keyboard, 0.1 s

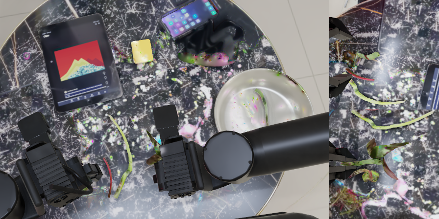R 22 844 91, 0 100 1, 98 0 19, 9. L -184 811 75, 0 100 0, 87 0 50, 72. Camera 892, 0 96 29, 100 0 0

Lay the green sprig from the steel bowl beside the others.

R> a1 f4 s1 x3
